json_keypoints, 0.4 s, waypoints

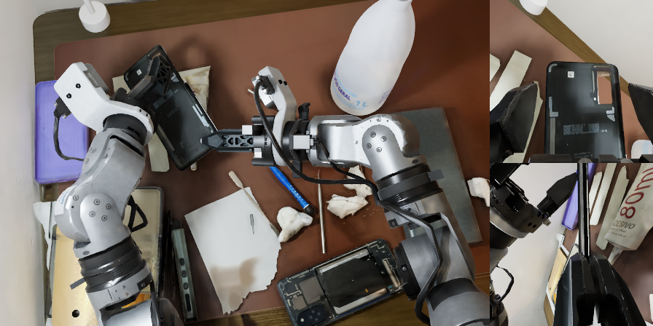R 350 20 85, 33 88 -34, 28 -44 -85, 4. L 446 94 99, 85 -22 -48, 17 -74 65, 79. Camera 105 29 712, 31 -7 -95, -21 -98 0
{"right": {"points": [310.1, -85.0, 126.5, 346.6, 25.6, 95.4, 353.3, 15.0, 74.8]}, "left": {"points": [343.5, 120.5, 156.6, 454.2, 57.5, 131.5, 437.2, 131.5, 67.4]}}

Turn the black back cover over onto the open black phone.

{"right": {"points": [310.2, -85.0, 126.6, 347.2, 24.7, 93.6, 352.7, 15.9, 76.5]}, "left": {"points": [348.7, 103.6, 154.1, 459.2, 43.0, 122.5, 440.3, 121.1, 63.6]}}
